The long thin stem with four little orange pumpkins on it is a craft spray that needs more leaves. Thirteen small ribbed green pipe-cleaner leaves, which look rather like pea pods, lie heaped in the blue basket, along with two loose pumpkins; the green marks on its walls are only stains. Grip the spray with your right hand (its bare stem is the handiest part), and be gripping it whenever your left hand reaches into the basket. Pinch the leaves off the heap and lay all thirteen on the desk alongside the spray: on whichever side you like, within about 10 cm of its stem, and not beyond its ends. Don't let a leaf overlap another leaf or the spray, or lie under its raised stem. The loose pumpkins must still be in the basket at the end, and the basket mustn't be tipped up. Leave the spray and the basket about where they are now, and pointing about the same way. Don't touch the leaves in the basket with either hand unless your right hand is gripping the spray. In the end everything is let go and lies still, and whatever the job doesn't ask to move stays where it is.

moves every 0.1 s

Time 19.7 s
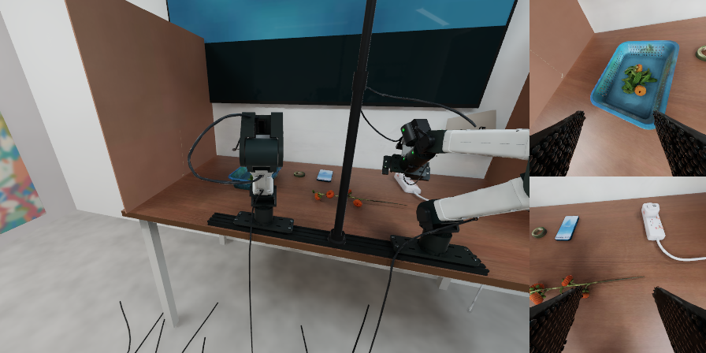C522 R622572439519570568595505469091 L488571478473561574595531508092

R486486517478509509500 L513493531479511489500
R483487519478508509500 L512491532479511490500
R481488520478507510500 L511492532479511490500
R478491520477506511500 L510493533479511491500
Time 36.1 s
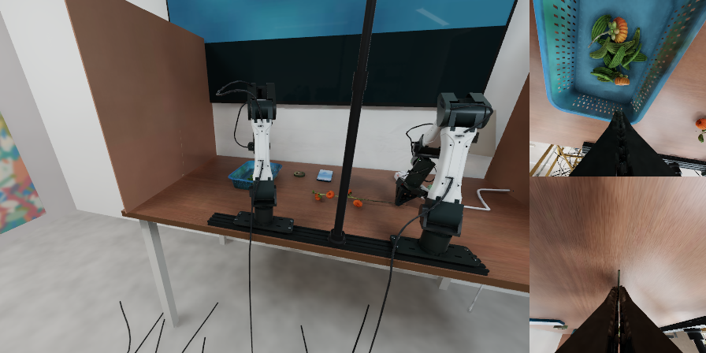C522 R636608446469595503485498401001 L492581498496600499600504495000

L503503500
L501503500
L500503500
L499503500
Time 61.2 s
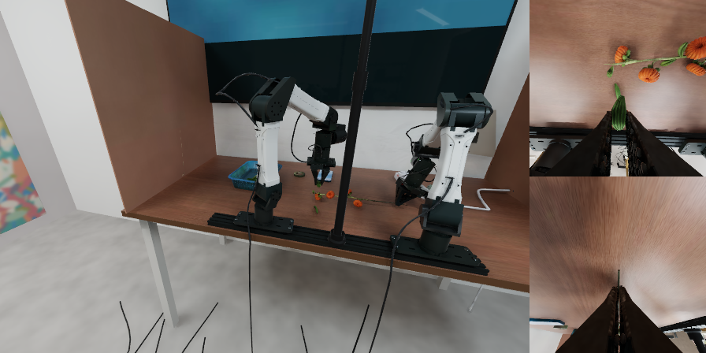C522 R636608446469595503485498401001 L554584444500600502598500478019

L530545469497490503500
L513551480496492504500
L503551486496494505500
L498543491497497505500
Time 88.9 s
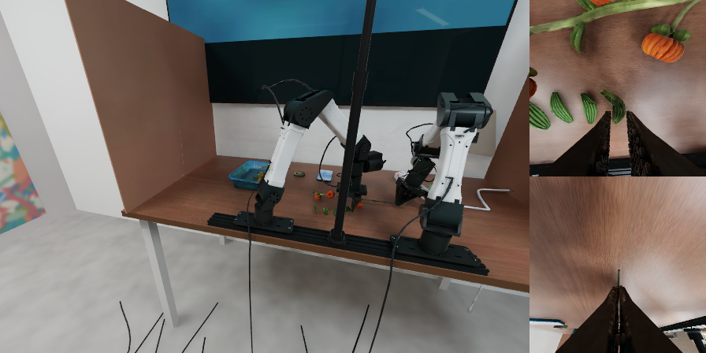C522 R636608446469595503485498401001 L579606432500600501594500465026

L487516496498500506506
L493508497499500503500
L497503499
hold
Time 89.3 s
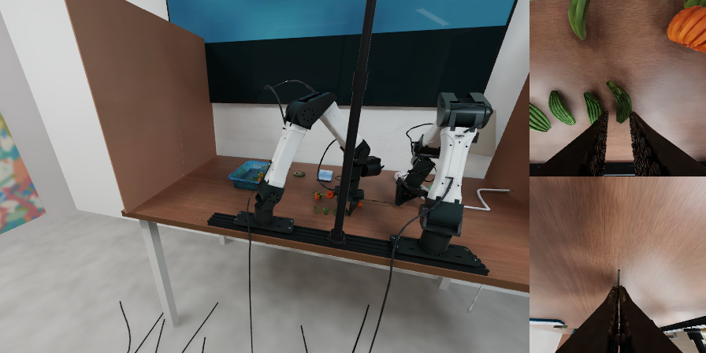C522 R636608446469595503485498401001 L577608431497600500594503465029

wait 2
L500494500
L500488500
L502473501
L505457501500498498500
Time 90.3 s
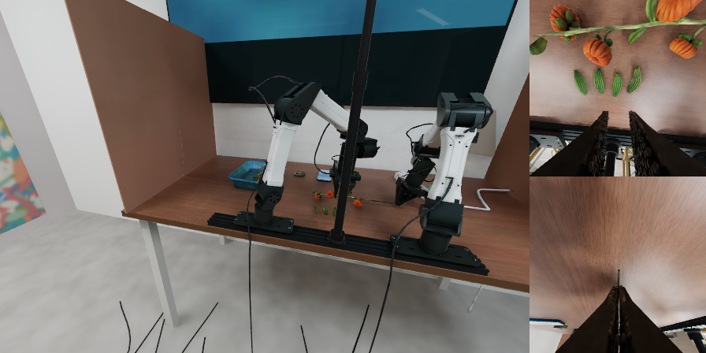C522 R636608446469595503485498401001 L569589436494600497598506483029

L447473553504464495500
L435486549502465498500
L433492548501466499500
L433492548502467499500
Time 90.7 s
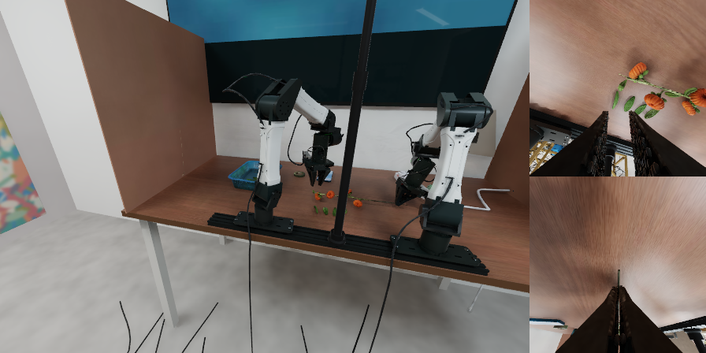C522 R636608446469595503485498401001 L547586453497600496597504524029

L434492547502468499500
L434492546502470499500
L433492546503471499500
L433492547503471500500
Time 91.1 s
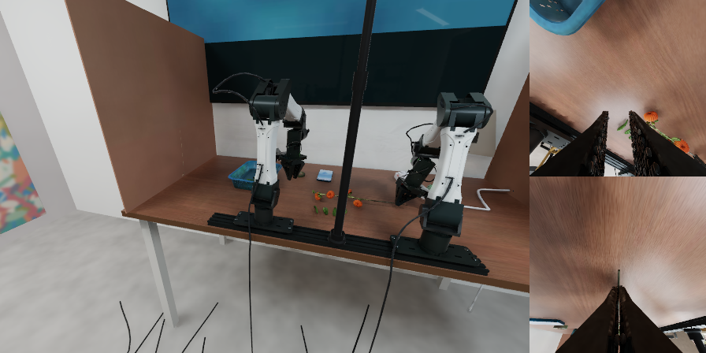C522 R636608446469595503485498401001 L524586469499600495580504559029

L434492549502471500500
L436492553503471501500
L435492553503472501500
L435491552503471501500
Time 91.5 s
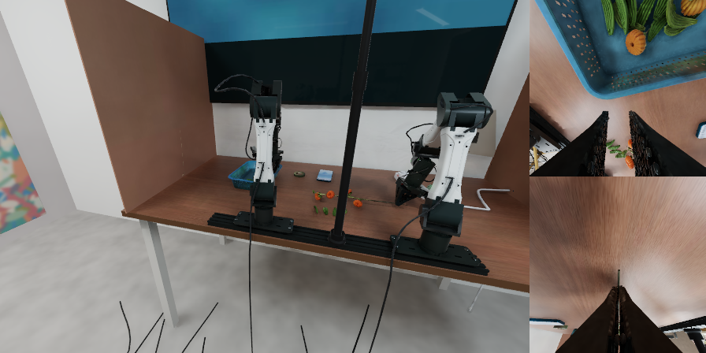C522 R636608446469595503485498401001 L502586484501600495556504583029

L437494549502472501500
L441497545502472502500
L452507537502475502500
L460515529502477502500
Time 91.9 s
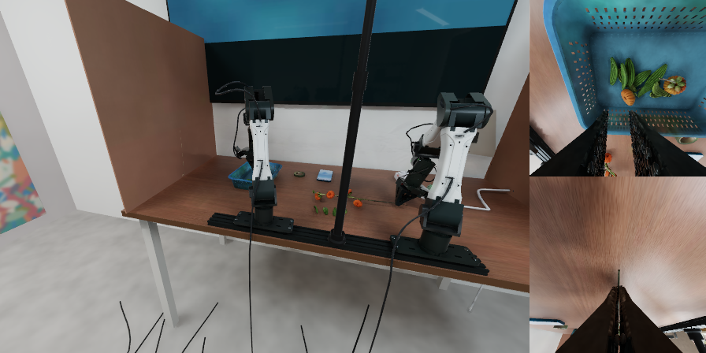C522 R636608446469595503485498401001 L485590497502600494531505595029

L472520520502485502500
L480521515503491502500
L487515509502495502500
L491513502500496502500
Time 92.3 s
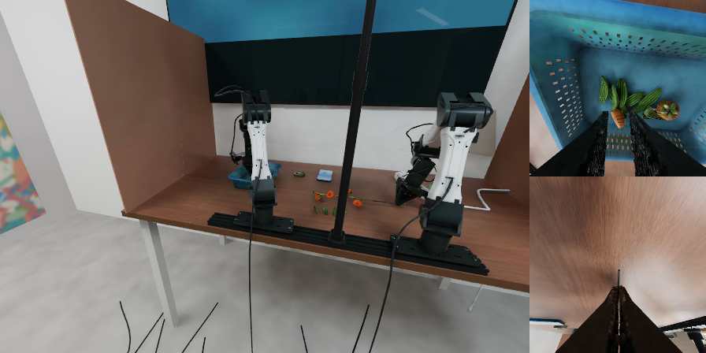C522 R636608446469595503485498401001 L481597502502600497523502597029

L492509497499497502500
L492505497499497502500
L492501498499498502500
L492500499
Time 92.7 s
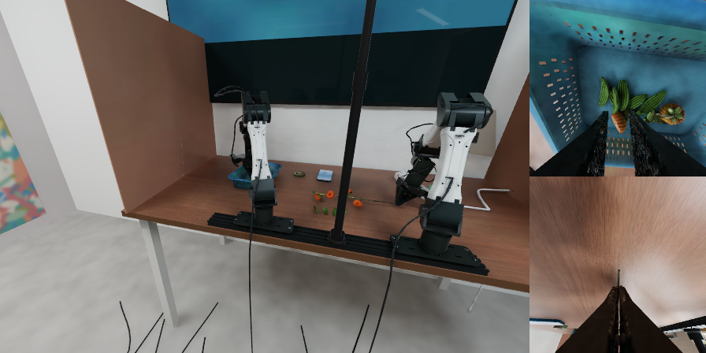C522 R636608446469595503485498401001 L481598501502600497522503597029

L492500499
L491500499
L492500499
L493500499
L496499500
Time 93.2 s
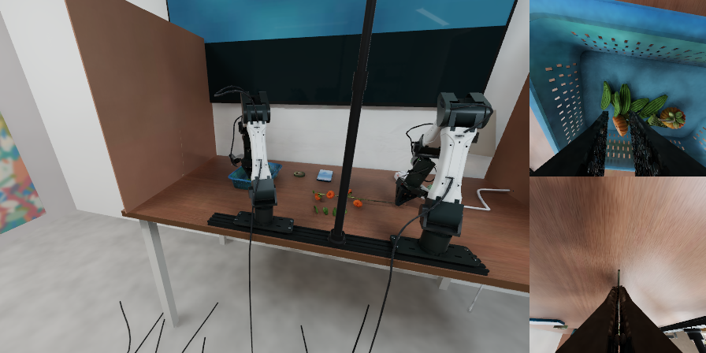C522 R636608446469595503485498401001 L479599501501600496521504598029

L498499501
hold
hold
L500499502
L500498502
L500498501
L500499502
L500499502
L500498501
hold
hold
L500499502
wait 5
L498502499496498500495
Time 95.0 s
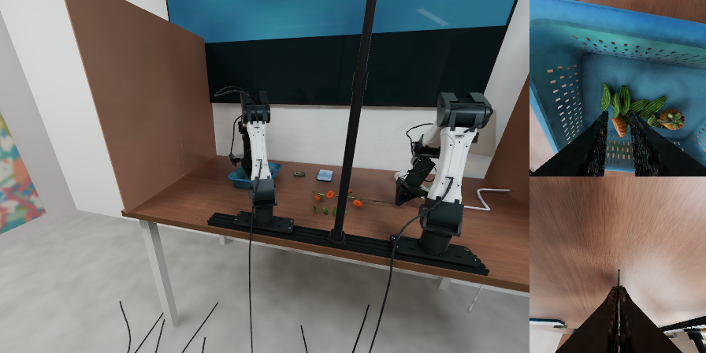C522 R636608446469595503485498401001 L478598501500600496520504598028

L496505499492497501495
L495508498489496502495
L493510497489496503500
L495510497493497502500
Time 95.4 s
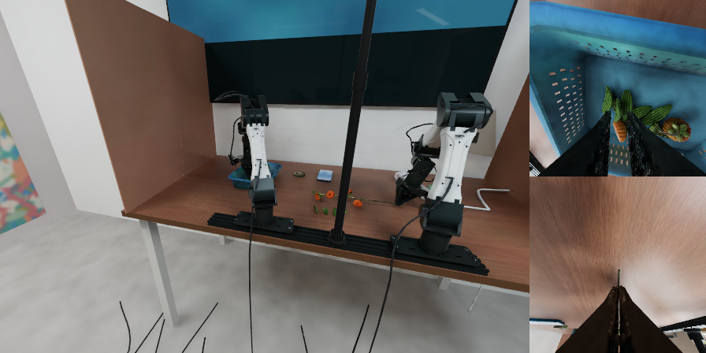C522 R636608446469595503485498401001 L477601501500599486517514598023

L496509497496499502500
L498508496
L499509496
L499511496
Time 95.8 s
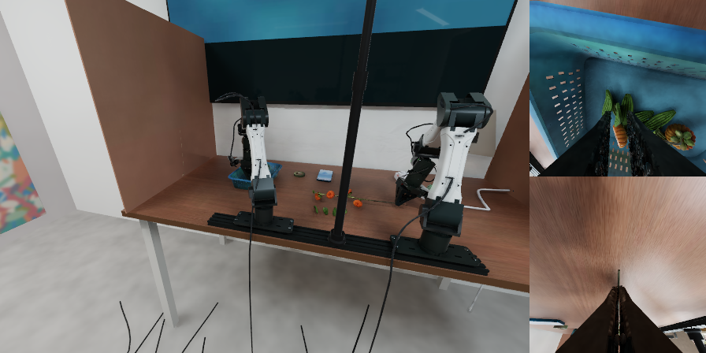C522 R636608446469595503485498401001 L476602502499599485516515597023

L499513494
L500512492
L501510490496500500500
L501510489496500500500
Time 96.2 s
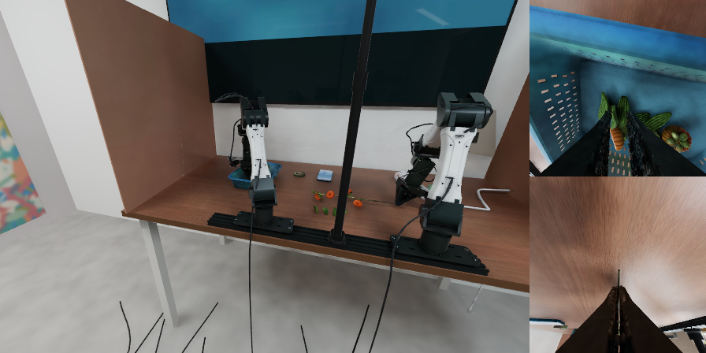C522 R636608446469595503485498401001 L476603503498599486516514598023

L501510489496500500500
L501509489496500500500
L501509489496500500500
L500507492497500500495
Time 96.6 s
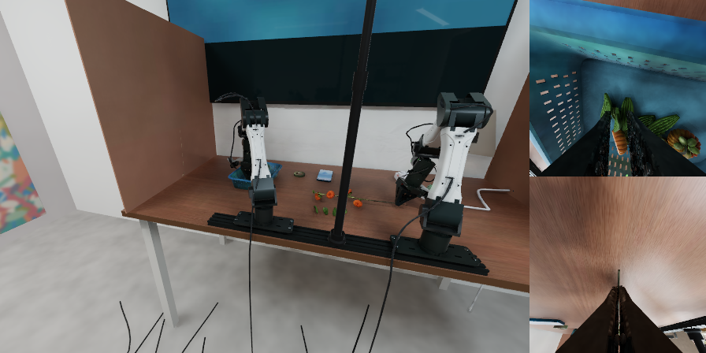C522 R636608446469595503485498401001 L476604501499599484516516597022

L500504495498500500495
L500502498499500500494
L500501499500500500494
L500501499500500500494
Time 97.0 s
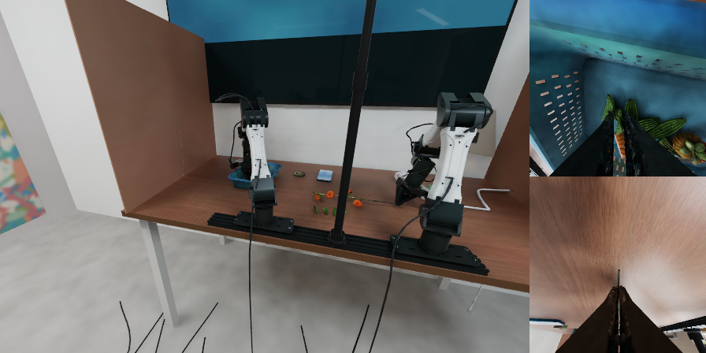C522 R636608446469595503485498401001 L476605500499599483516517597013

L500501499500500500495
L500496502500500500495
L499491503500500500495
L499482505501500500495
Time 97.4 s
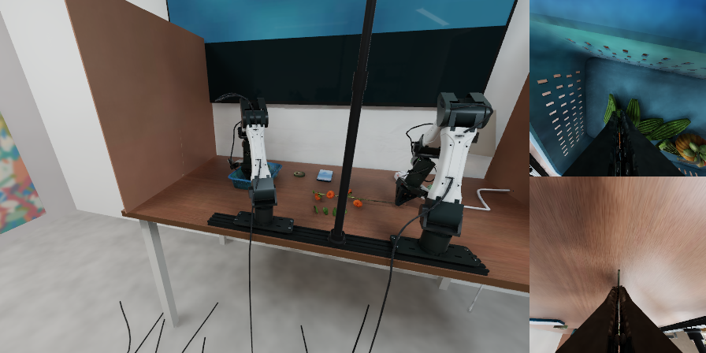C522 R636608446469595503485498401001 L477605499499598481516519597005

L499474507502500500495
L499462509505505500500
L499453509507511499500
L507444505510520497507
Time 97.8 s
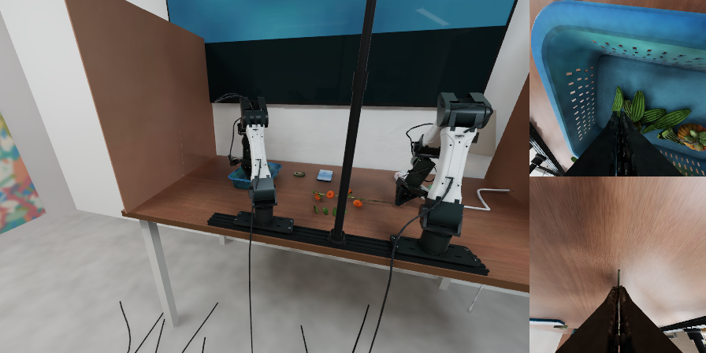C522 R636608446469595503485498401001 L477599497499597478521522595004

L515436503514528496500
L529443496516533495500
L542457486514536495500
L548475482510534495500
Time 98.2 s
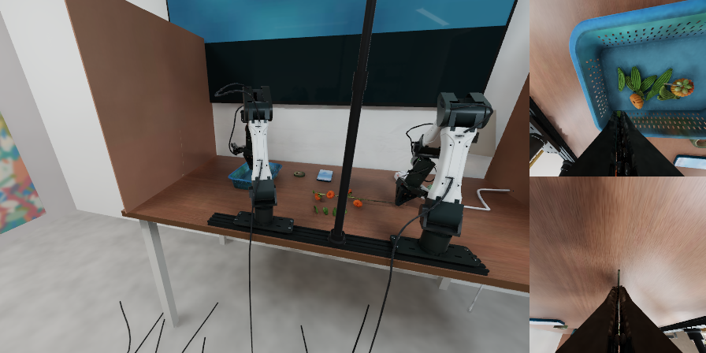C522 R636608446469595503485498401001 L483585494496599489547511588004

L545483485508530495500
L529487492507520495500
L518487497506512496500
L512487501505507496500
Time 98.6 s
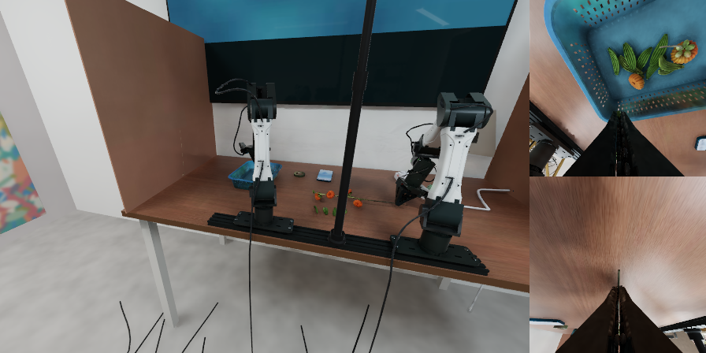C522 R636608446469595503485498401001 L490585491497600492562508578004

L511487502505506497500
L511487502505505497500
L511487502505504497500
L509489502504503497500
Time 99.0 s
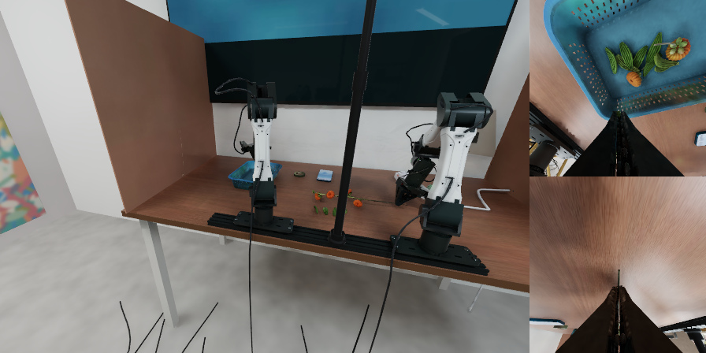C522 R636608446469595503485498401001 L491582491497600495564505577004

L507494501502502498500
L504498501
L502499501
hold
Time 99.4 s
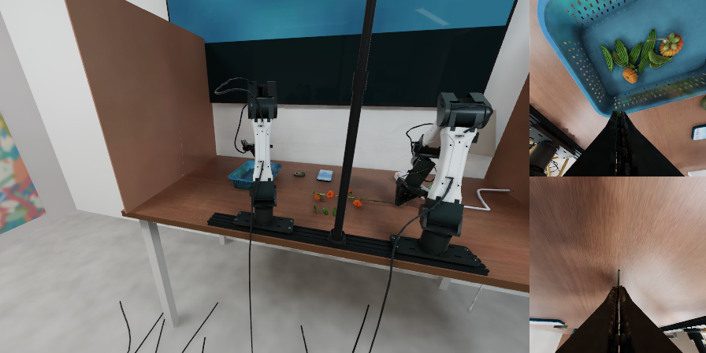C522 R636608446469595503485498401001 L492582491499600496565503576004

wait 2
L510499495500503500500
L521500488501507500500
L540501476500513500500
L551501467500516500500
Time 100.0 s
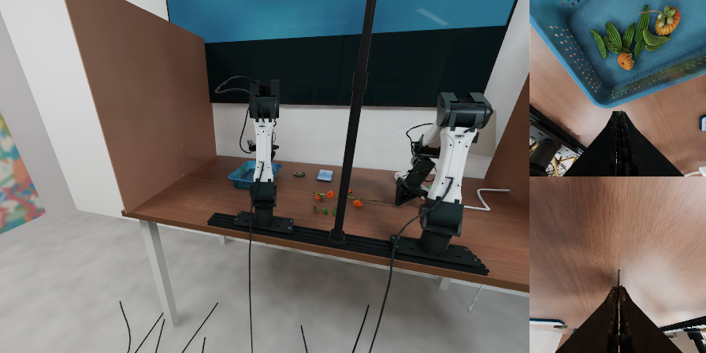C522 R636608446469595503485498401001 L502581487499600497574503568004

L560502462500518500500
L563503459500518500500
L564505458499518500500
L564505458499517501500
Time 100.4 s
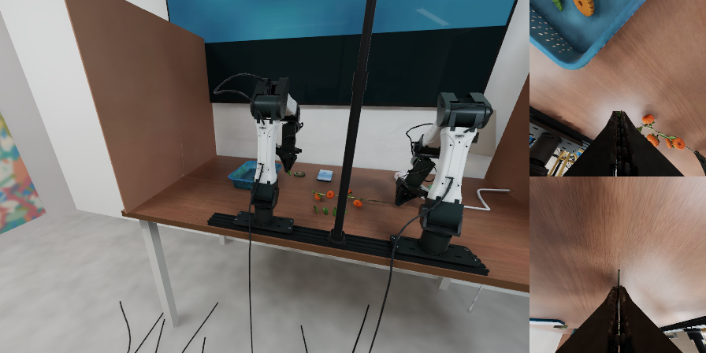C522 R636608446469595503485498401001 L526581474498600498589503545004

L564506458499516501500
L564505458499516501500
L563505459499515501500
L563506460499515501500
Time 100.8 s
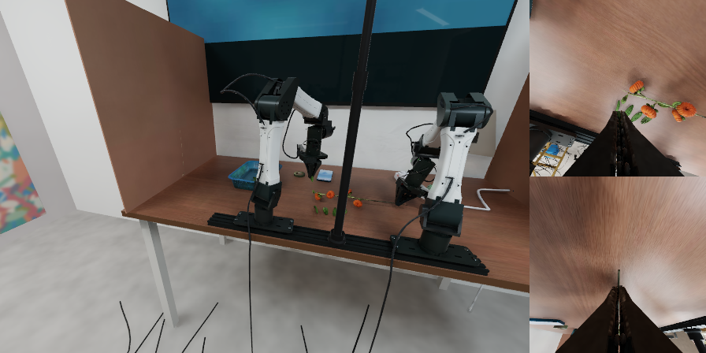C522 R636608446469595503485498401001 L549582458498600499598502520004

L566506464499515501500
L568506465499516501500
L566509466499516501500
L564511467500515501500
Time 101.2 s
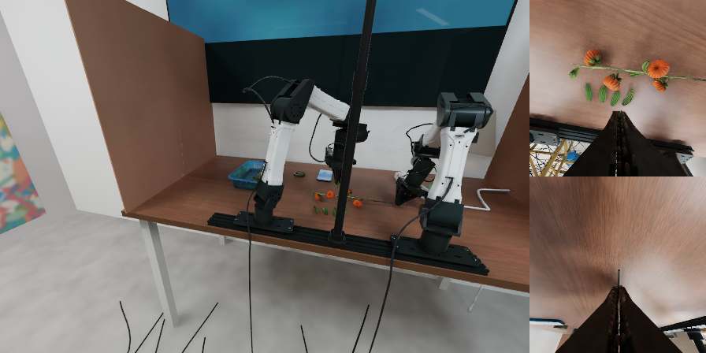C522 R636608446469595503485498401001 L573582445499600500600501496004

L551524473499513502500
L540535479500512502500
L524544489500510503500
L514545495500509503500
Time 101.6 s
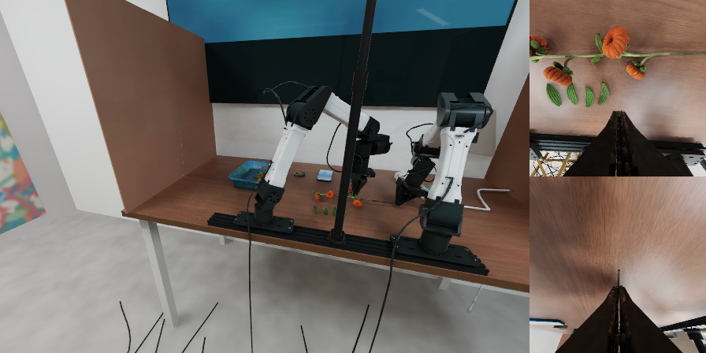C522 R636608446469595503485498401001 L587591438500600500598500482004

L503542499500506504500
L494541499499503505500
L490535499499502506500
L490529499499501506500
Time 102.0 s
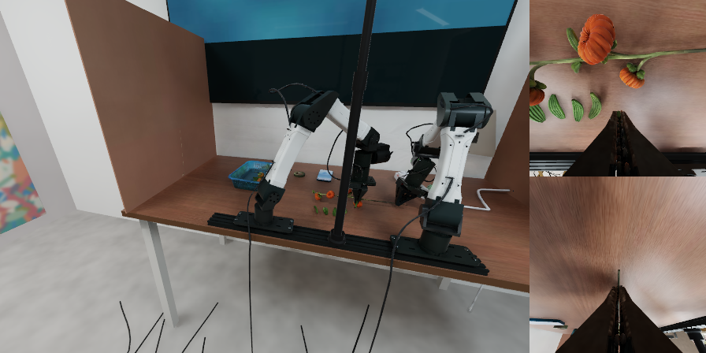C522 R636608446469595503485498401001 L588599438501600500598499478004

L492522499499500506500
L492519500499500506500
L492517500499500505500
L493516500499500505500
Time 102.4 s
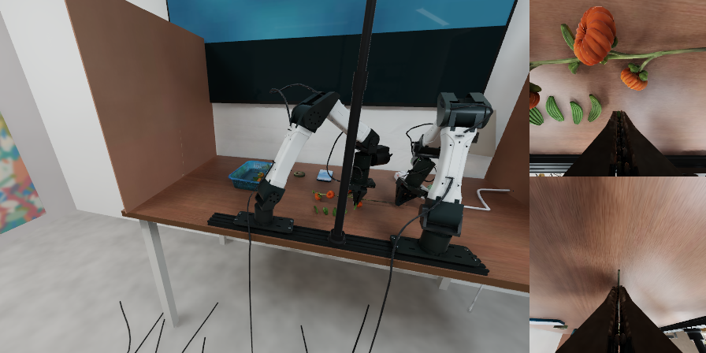C522 R636608446469595503485498401001 L588601438501600500597499478004

L493516500499500505525
L493516500499500505525
L493513500500500504513
L495508500
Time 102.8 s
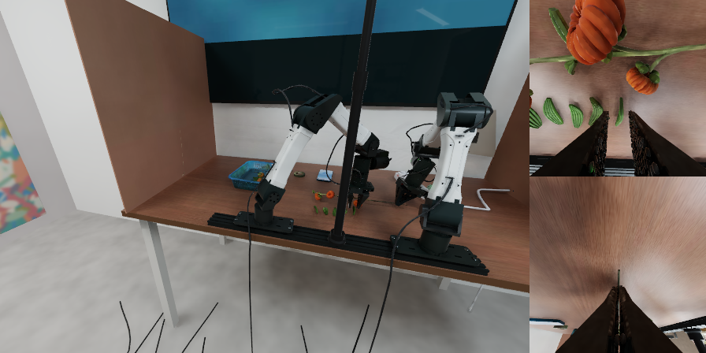C522 R636608446469595503485498401001 L587604437497600499597503477028

L498503501
L500501502
L500501502
hold
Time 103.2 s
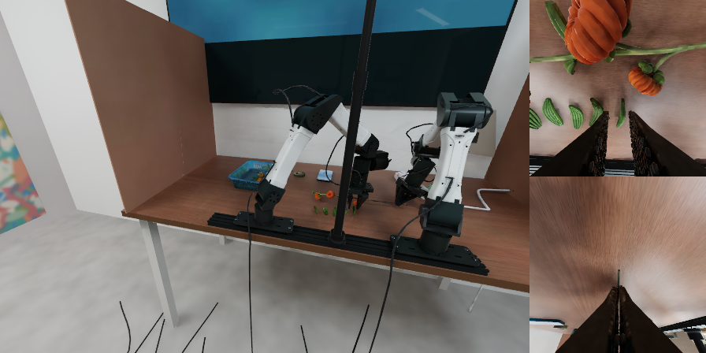C522 R636608446469595503485498401001 L586605437496600499597503477028

hold
hold
hold
hold
